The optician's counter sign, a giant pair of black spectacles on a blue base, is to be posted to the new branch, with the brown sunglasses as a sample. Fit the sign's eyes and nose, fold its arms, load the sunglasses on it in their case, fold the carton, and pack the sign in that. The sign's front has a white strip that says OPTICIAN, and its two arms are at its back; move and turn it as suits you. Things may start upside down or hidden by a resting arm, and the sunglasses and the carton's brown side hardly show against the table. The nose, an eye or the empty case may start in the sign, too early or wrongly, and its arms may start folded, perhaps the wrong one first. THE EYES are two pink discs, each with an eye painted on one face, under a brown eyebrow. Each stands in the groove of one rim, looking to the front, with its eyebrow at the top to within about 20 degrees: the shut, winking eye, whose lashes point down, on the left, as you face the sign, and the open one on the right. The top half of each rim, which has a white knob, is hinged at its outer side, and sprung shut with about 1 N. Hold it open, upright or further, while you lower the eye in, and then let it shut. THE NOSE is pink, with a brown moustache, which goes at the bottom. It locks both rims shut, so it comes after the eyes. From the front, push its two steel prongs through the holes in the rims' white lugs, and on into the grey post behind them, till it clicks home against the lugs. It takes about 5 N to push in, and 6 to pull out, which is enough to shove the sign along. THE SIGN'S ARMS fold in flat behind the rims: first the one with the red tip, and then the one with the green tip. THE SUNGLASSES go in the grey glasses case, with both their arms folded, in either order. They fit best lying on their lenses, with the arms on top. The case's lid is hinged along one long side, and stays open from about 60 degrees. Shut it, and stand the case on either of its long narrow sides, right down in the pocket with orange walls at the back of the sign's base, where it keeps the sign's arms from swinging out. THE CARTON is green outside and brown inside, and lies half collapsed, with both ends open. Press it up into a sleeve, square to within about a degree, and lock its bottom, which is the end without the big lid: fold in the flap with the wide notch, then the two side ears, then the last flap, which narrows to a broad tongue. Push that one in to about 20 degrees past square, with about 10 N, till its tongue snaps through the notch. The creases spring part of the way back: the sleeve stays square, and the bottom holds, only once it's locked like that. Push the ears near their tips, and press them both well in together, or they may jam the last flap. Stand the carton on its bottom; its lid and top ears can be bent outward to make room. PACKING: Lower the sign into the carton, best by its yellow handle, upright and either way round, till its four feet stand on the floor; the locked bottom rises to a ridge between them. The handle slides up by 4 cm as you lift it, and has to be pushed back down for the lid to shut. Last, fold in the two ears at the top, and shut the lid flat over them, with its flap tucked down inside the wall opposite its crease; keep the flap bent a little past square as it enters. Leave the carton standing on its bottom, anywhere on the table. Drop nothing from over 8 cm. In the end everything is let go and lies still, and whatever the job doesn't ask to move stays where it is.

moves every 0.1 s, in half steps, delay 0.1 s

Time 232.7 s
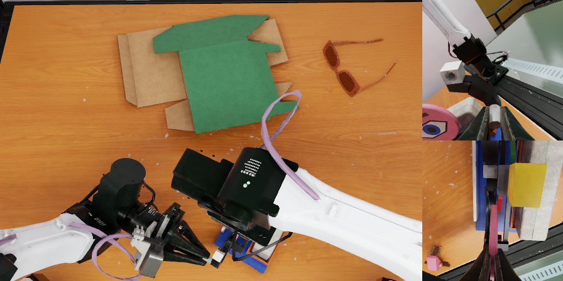C567 R514674284504600508586500449006 L498678268587510451454554429010

R496524509 L503504512498494505500
R498524505 L503504512498494505500
R499524502 L503504512498494504500
R500522500496500494500 L503504512498492505500
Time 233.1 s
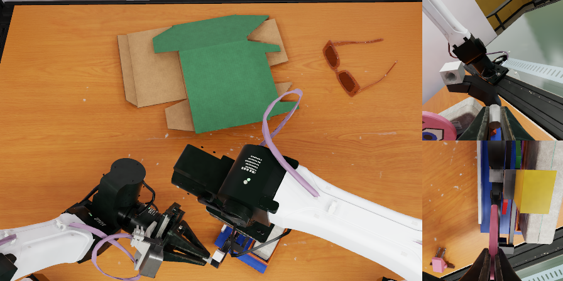C567 R513674286503600509585502448006 L498678268587510451454554430010

R501522498496500494500 L503504512498492505500
R503522499496500494500 L503504512498494505500
R503520499 L503504512498494505500
R503520499 L503504512498494505500
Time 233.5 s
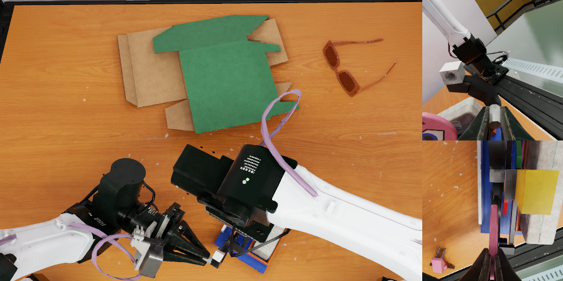C567 R513674286503600509585502448006 L498678268587510451454554430010

R503520499 L503504512498492505500
R503520499 L503504512498492505500
R503520499 L503504512498494505500
R503520499 L504504511498494505500
R501520498 L504504511498494505500
R500514500 L504504511498494505500
R500506500 L503504512498494505500
L503504512498494504500
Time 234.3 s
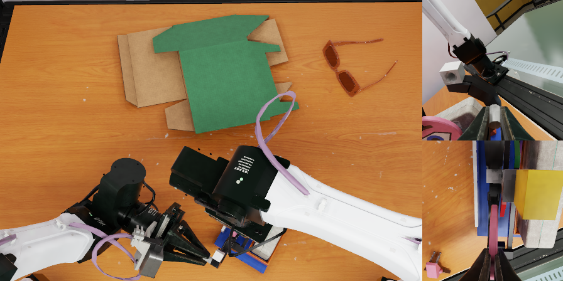C567 R513677286505600508586499448006 L498678268587510451454554430010

L504504511498494504500
L504504511498494504500
R500502500 L504504511498494505500
R499504502 L504504511498494505500
R499506502 L504504511498494505500
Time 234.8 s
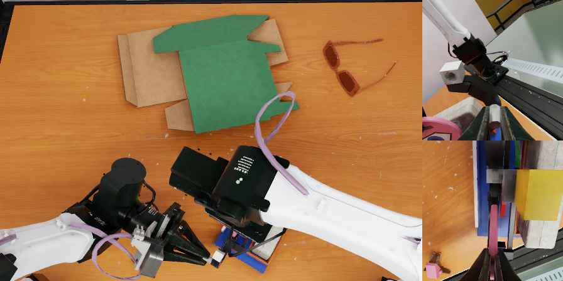C567 R513677286505600508585499448006 L498678268587510451454554430010

R498510504 L504504511498494504500
R497510503 L503504512498492504500
R497508503 L503504512498492504500
R497506503 L503504512498494505500
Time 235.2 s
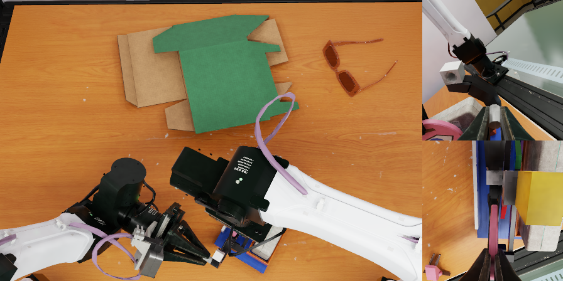C567 R513678286505600508585499448006 L498678268587510451454554430010

R497504501 L504504511498494505500
L504504511498494505500
L504504511498494504500
L503504512498494504500
L503504512498494504500
L504504511498494505500
L504504511498494505500
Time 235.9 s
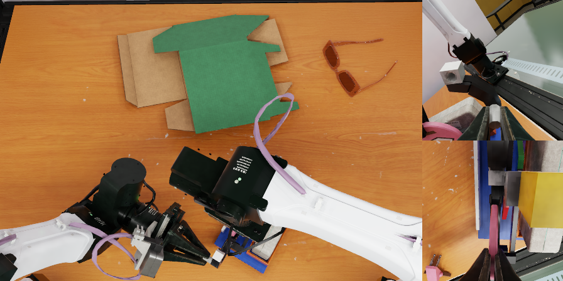C567 R513679286505600508585500448006 L498678268587510451454554429010

L504504511498494505500
L503504512498494504500
L503504512498494504500
L504504511498494504500
L504504511498494505500
R500506500 L504504511498494505500
R500510500 L504504511498494505500
R500518500 L504504511498494504500
R500520500 L504504511498494504500
R499520502 L503504512498492504500
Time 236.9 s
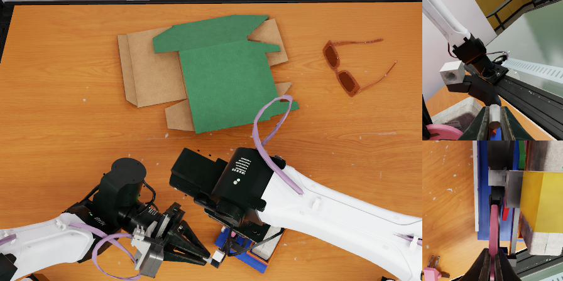C567 R513680286505600507586499448006 L498678268587510451454554429010

R499516502 L503504512498494504500
R497516501 L503504512498494504500
R497518501 L504504511498494504500
R497514501 L504504511498494504500
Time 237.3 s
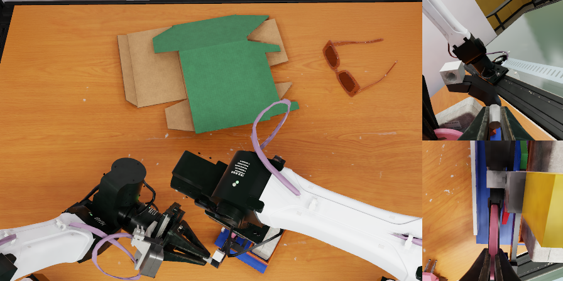C567 R513683286506600507586499448006 L498678268587510451454554429010

R497510501 L504504511498494505500
R497504501 L504504511498494504500
L504504511498494504500
L504504511498494504500
L503504512498494505500
L503504512498494505500
L504504511498494504500
L505504509498494504500
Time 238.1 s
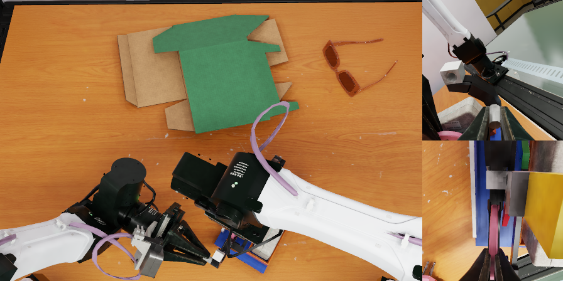C567 R513684286506600507586499448006 L498678268587510451454554429010

L505504509498494504500
L504504511498494504500
L504504511498494504500
L504504511498494504500
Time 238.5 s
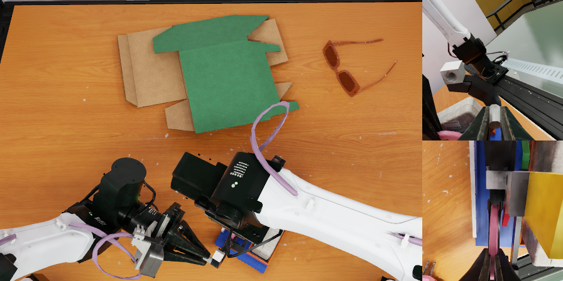C567 R513684286506600507586499448006 L498678268587510451454553429010

R499502502501500503514 L504504511498494504500
R500502500501500503512 L502504510498494504500
R500500500501500503510 L504504511498494504500
R500490500 L504504511498494504500
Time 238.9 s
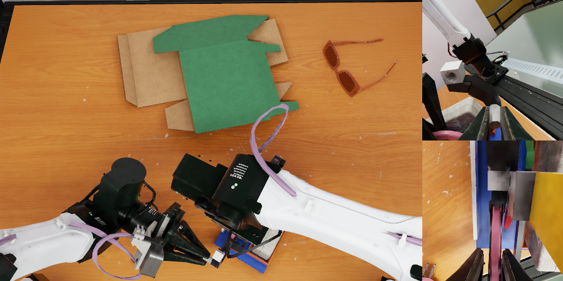C567 R512685287505600508586500448018 L498678268587510451454553429010

R503488497 L502504510498494504500
R506488496 L504504511498494504500
R509480495 L502504510498494504500
R511474496 L503504508498494504500
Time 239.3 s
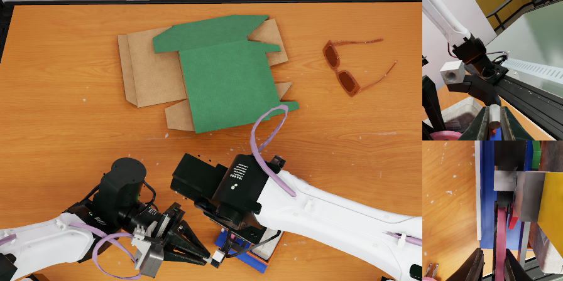C567 R512686287504600508586501448018 L498678268587510451454553429010

R511458496 L502504510498494504500
R512440497 L503504508498494504500
R511426500 L503504508498494504500
R513418499 L503504508498494504500
R520422494 L505504509500494504500
R525426489502498501500 L502504510500494504500
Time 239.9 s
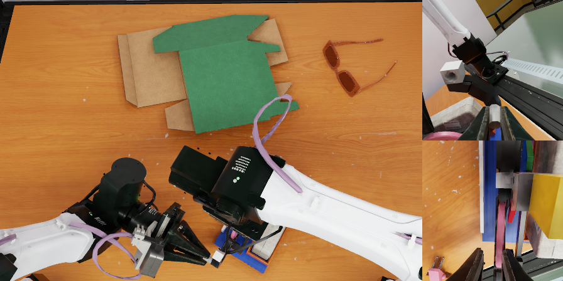C567 R511679288503600509585502448018 L498678268587510451454553429010

R543436477507498510500 L503504508501494503500
R553442469510498517500 L502504510500494504500
R551450470512498518500 L503504508500494504500
R543460473512498518500 L503504508500494504500
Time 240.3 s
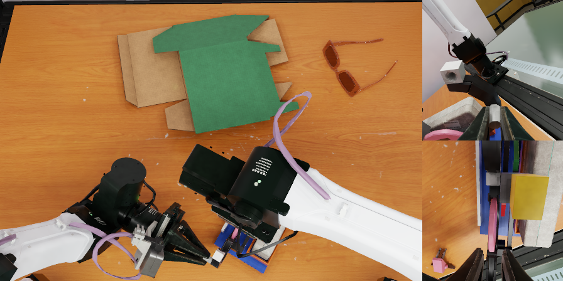C567 R516673285499599511585507448018 L498678268587510451454553429010

R529474480511500516500 L503504508501494503500
R528484482508500512500 L503504508501494503500
R523478484510500513500 L503504508501494503500
R517474486510500513500 L503504508500494504500
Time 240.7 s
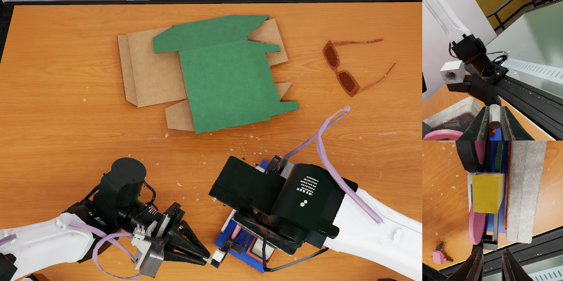C567 R520672283492599514584514448018 L498678268587510451454553429010

R517476486508500512500 L503504508500494504500
R517480486509500510500 L502504510500494504500
R519480487509500510500 L502504510501494503500
R516480488508500508500 L503504508501494503500
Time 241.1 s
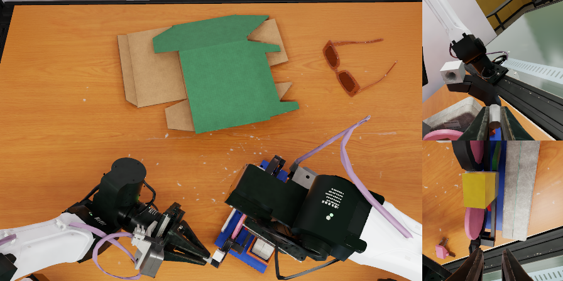C567 R523670281486597518584521450018 L498678268587510451454553429010

R510480491506502507500 L503504508501494503500
R506484496505502504500 L503504508500494504500
R505488498 L503504508500494504500
R506488496 L503504508500494504500
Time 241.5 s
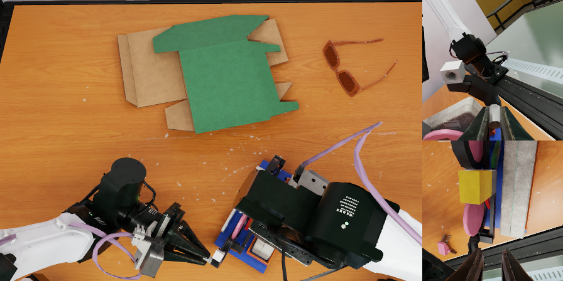C567 R524669280483597519583524450018 L498678268587510451454553429010

R506486496 L503504508500494504500
R506486496 L503504508501494503500
R508486497 L503504508501494503500
R508486497 L503504508501494503500
R508486497 L502504510500494504500
R506486496 L502504510500494504500
R506484496 L503504508500494504500
R506486496 L503504508
R507488499 L503504508
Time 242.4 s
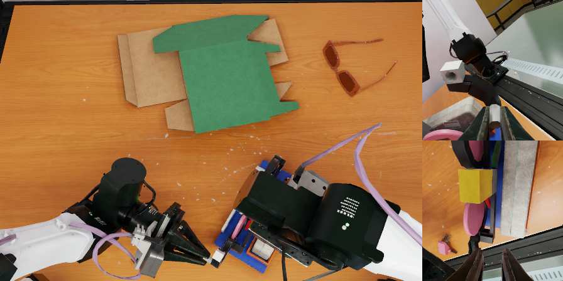C567 R524669280483597519583525450018 L498678268587510451454553429010

R507488499 L503504508501494503500
R507488499 L503504508
R507488499 L503504508
R507488499 L503504508
R507488499 L503504508
R507488499 L503504508
R505490498 L504504506
R503494497 L504504506498496504514
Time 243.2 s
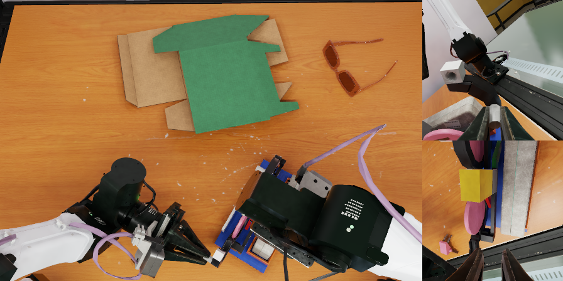C567 R524669280482596520583526450018 L498678268587511452454553429010

R503494499 L502502505496496505509
R500494500 L502490505485498509507
R502494501 L499468493472506509500
R502494501 L501452492460510511500
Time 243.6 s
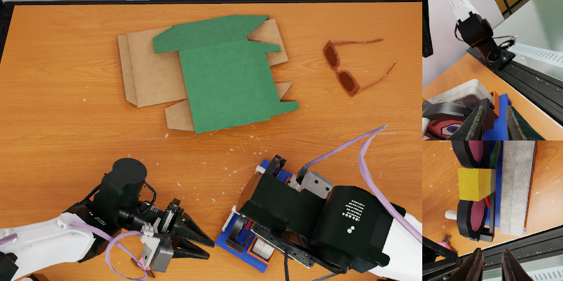C567 R524669280483596521583526450018 L500682272590518461458548423020

R502494501 L506436496456510511500
R502494501 L507434499452510509500
R502494501 L507440499449510512500
R500494500 L507448499446510513500
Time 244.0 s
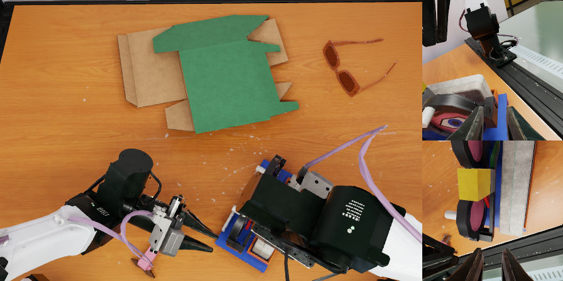C567 R525669280483596520583525450018 L502680275590521462457528414020

R499494502 L509450504444510512500
R497494501 L510458507442510512500
R497492503 L509464509440510513500
R497492503 L509466509441510511500
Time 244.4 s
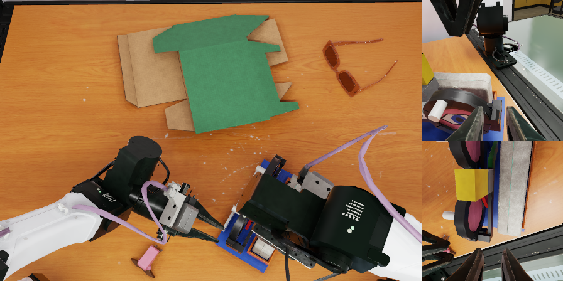C567 R525669279484597520583525450018 L504678279589523461459506409020

R497492503 L509464509442510507500
R497494503 L502462505448510503500
R497494503 L494458504455512498500
R497496501 L479448504469514491505
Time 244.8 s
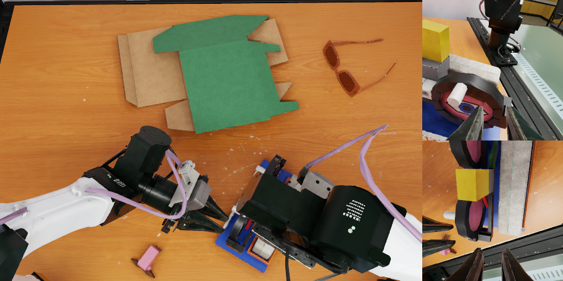C567 R525668280483596520583525450018 L506681284588525461467475409020

R497496501 L468442503478516486505
R497496501 L462436496485520480506
R497496501 L462434487487520475500
R497496501 L467434481488520473500
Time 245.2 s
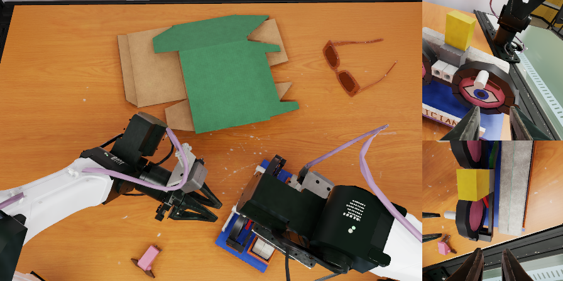C567 R525668280483596520583525450018 L502680289587529461471466411026

R497496501 L472434479490518469500
R497496501 L481430483490514467500
L487428485491512465500
L490424489492508464500
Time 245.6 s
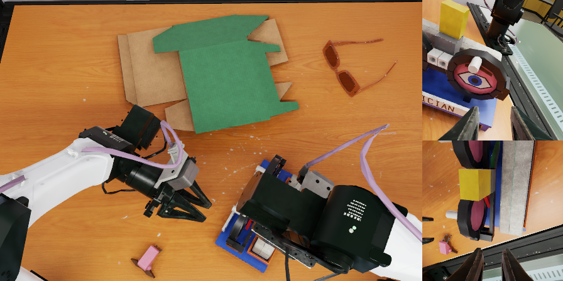C567 R525668280483596521583526450018 L497680288584531456467463413027

L492422499492506464500
L495424502492502464500
L501426503492500464500
L508430501492498464500
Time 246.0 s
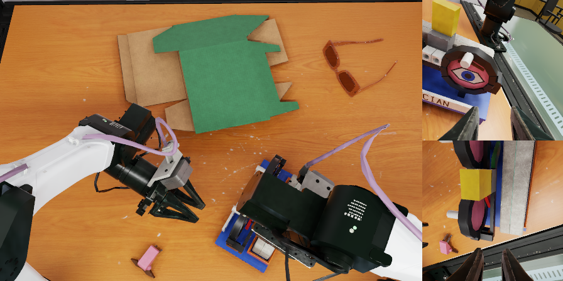C567 R525668280483596521583526450018 L495679288582530452464463414027

L514430504495498463500
L516432509495496463500
L517432510495494463500
L517432510494494464500
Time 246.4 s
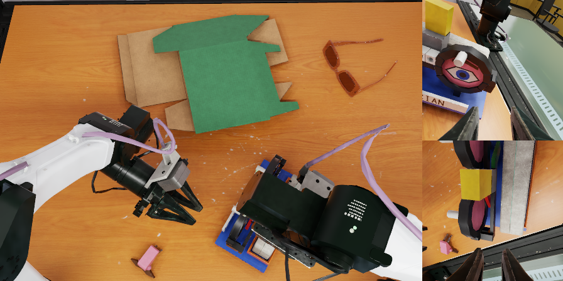C567 R525668280483596521583526450018 L494678287582530451463463415027

L517434510494494464500
L516432509492494464500
L516432509492494464500
L516432509492494464500
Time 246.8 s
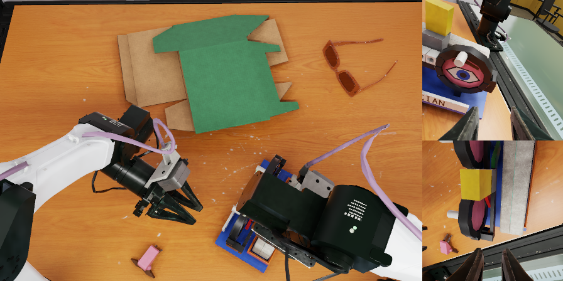C567 R525668280483596521583526450018 L494678287582530451463463415027

L517434510494494464500
L517434512494494464500
L517434512494494464500
L517434512494494464500
L517434512494494464500
L500500500500500500500
hold
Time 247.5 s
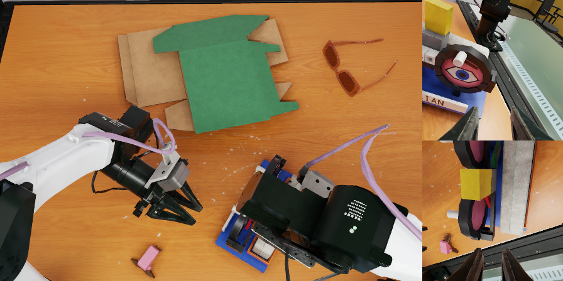C567 R525668280483596521583526450018 L494678287582530451463463415027

hold
L506484501495498491500
L514458502491496476500
L523424508488492458500
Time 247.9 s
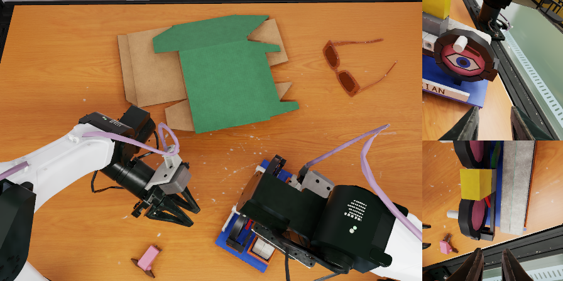C567 R525668280483596521583526450018 L492681287579537451464463415027

L527408512486490448500
L526410511487492450500
L521422512491492457500
L517434512494494464500
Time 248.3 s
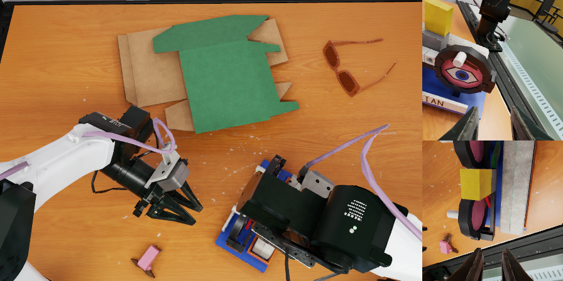C567 R525668280483596521583526450018 L494677287582529451462463415027

L513444510494494469500
L513448510495494472500
L511448509495494472500
L511448509495494472500
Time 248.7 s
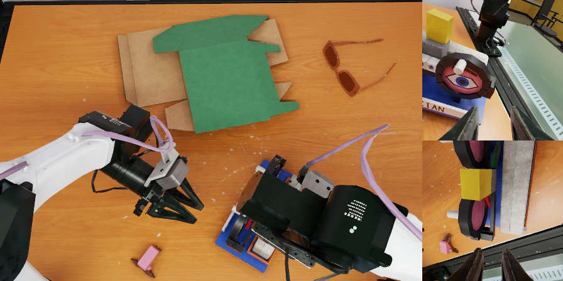C567 R525668280483596521583526450018 L494676287583527451461463415027

L511448509495494472500
L511450509495494472500
L512450507495494472500
L512452507496496474500
L510456507497496477500
L510456507497496477500
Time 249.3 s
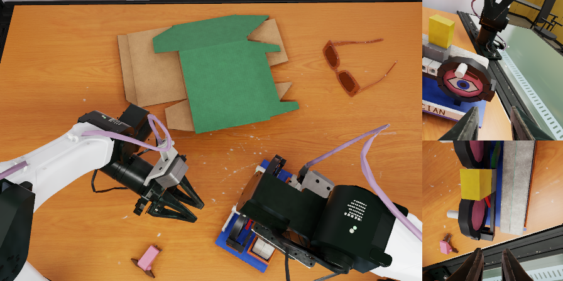C567 R525668280483596521583526450018 L494675287584525451461464415027

L510456507497496477500
L510456507497496477500
L510456507497496477500
L510456507497496477500
L510456507497496477500
L510458507496496479500
L508464506497498481500
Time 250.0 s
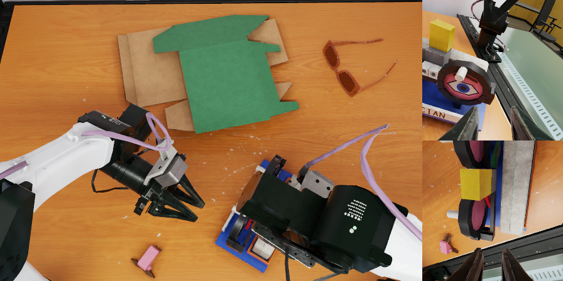C567 R525668280483596521583526450018 L495674288584523451461464415027

L505472502498498484500
L504478502499498488500
L503482499495498491500
L501484498497498492500
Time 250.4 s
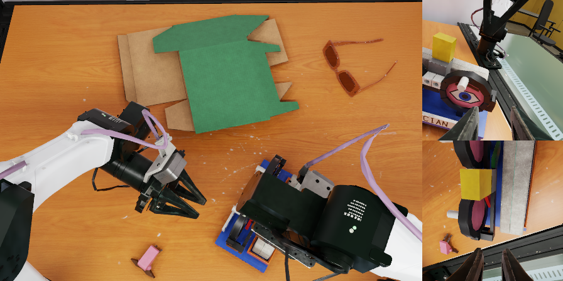C567 R525668280483596521583526450018 L496672288586519452460466415027

L501484498497498492500
L501484498497498492500
L501484498497498492500
L503484499497498492500
L501486498496498494500
L501492498
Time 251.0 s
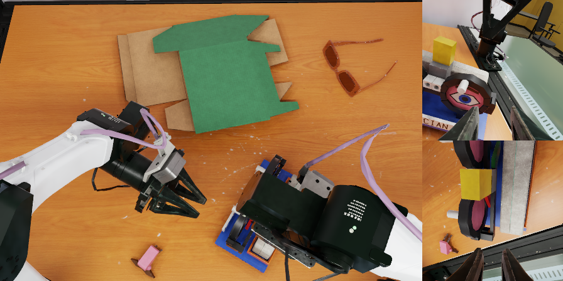C567 R525668280483596521583526450018 L496671289586518452460467415027

L501496498
hold
hold
R513494521496498500507
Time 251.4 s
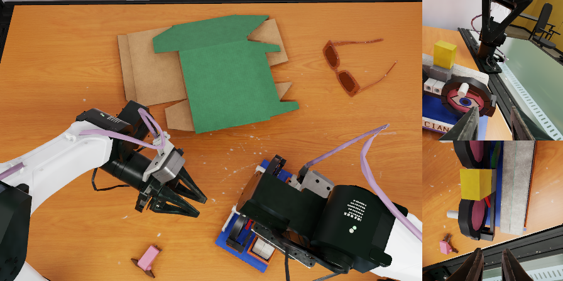C567 R525668280483596521583526450018 L496670289586517453459468414027

R527486543492496503507
R541480562487494505517
R547478567482490505512
R544478559480482506508 L497502497
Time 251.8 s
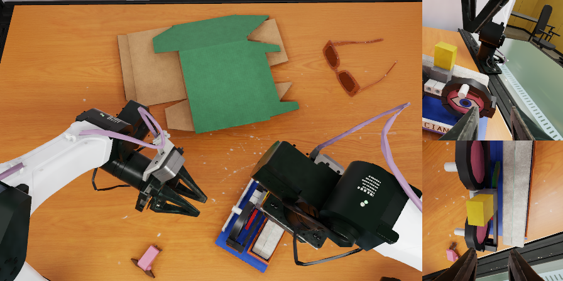C567 R529665288482596519580526445032 L496670289587516453459467415027

R528486536482478505500 L499502497
R527506532474476504509
R531522533468476503509
R525522528470480504506
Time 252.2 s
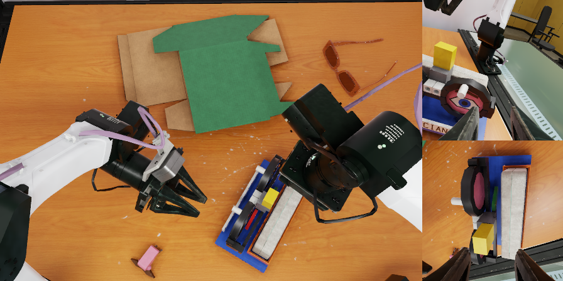C567 R535663297481598511581521445041 L496670289587515453460467415027

R521538522471484500500
R509540504473484501500
R503542499473486501500
R505542502476490500500
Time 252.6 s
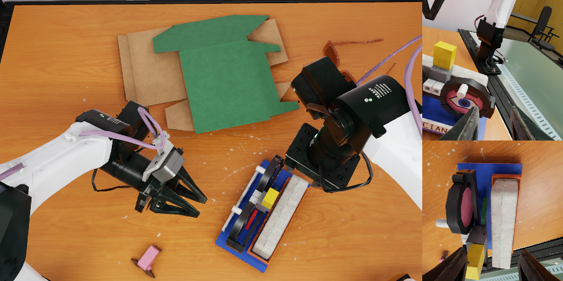C567 R539670303484599496584511447044 L496670289587515453460466415027

R505530502480494500500
R504522500486494502506
R502518501488496503506
R503516499488498503500
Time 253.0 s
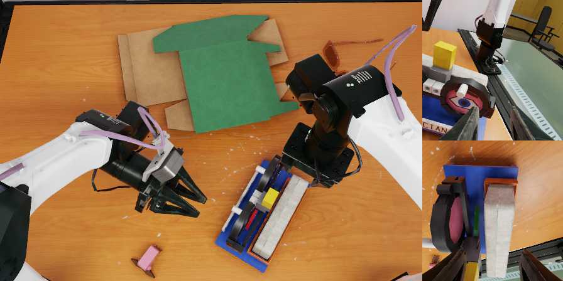C567 R540675304487598488585504448046 L496670289587515453460466415027

R503518499488498503500
R501516498488498503500
R502516496488498503500
R502512496489498504500
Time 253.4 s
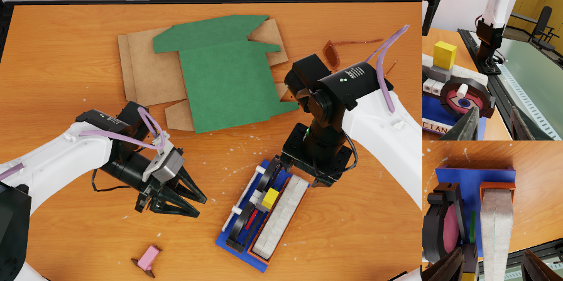C567 R540679305489598483585500448050 L496670289587515453460466415027

R500506496491498505500
R500502496493500506500
R498498495495500507500
R501498494495500507500
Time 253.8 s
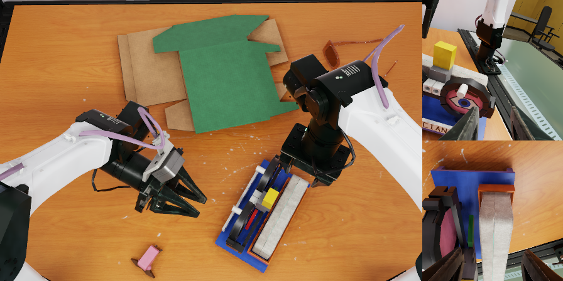C567 R541680305490598481586499449050 L496670289587515453460466415027

R501498494495500507500
R501498494495500507500
R499498493495500507500
R499498493495500507500
R499498493496500505500
R499498493
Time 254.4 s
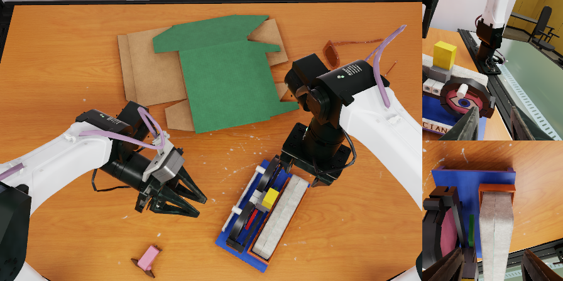C567 R541680305489597481586500448050 L496670289587515453460466415027

R501500494
R501500494
R501500494
R501500494
R501500494
R501500494
R501500494
R501500494
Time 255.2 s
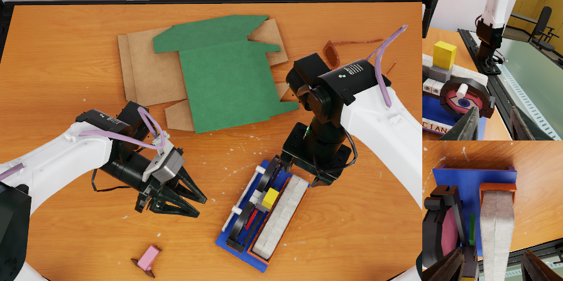C567 R541680305487597480586500448050 L496670288587515453460466415027

R501500494
R502500496
hold
hold
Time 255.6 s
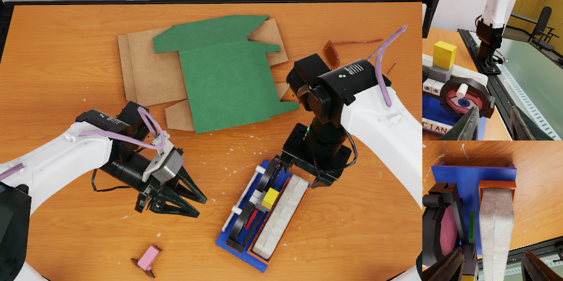C567 R540680305487597479586500448050 L496670288587515453460466415027

hold
R499522493
R496538489
R495550487
R491536496
R488528501505500502500
R486524502507500503500
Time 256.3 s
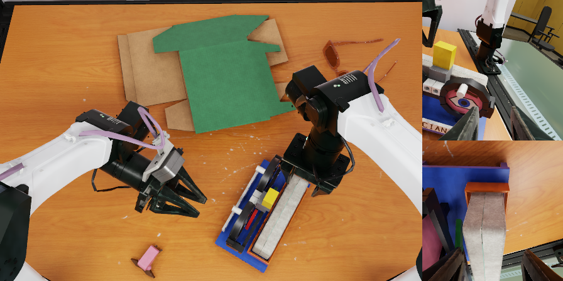C567 R541685302488596476586498448050 L496670288587515453460466415027

R487528499
R486526496
R487520499
R487518499
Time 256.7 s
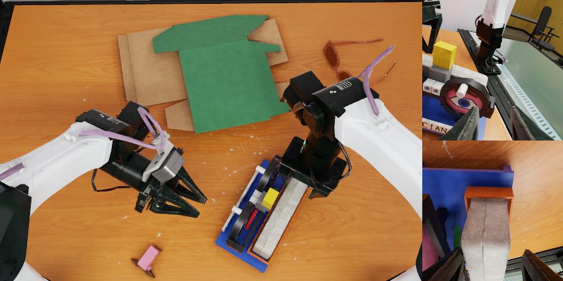C567 R541689302488596477586498449050 L496670288587515453460466415027

R489520500
R488522497
R490518498
R489512500
